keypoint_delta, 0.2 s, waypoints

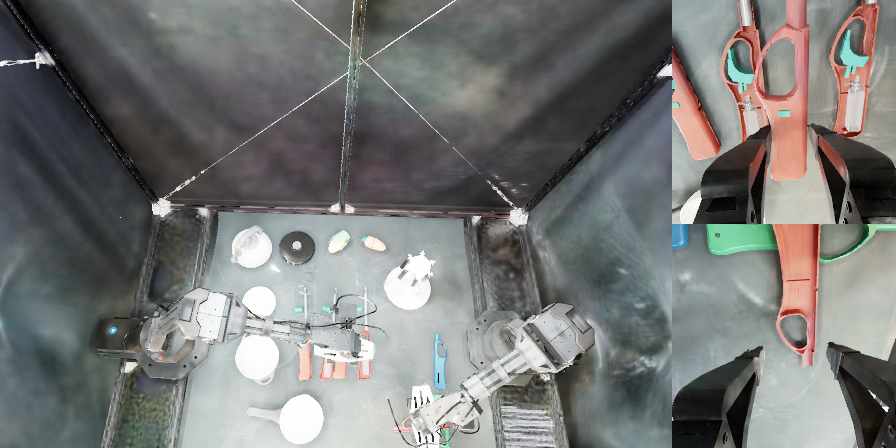R 243 1207 6, 6 100 -2, 4 -3 -100, 47. L 51 1203 164, 0 100 -1, 100 0 -8, 29. Camera 1264, 3 91 42, 100 -3 0

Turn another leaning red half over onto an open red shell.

R503501497500499501503500501 L500496494490500503511500501
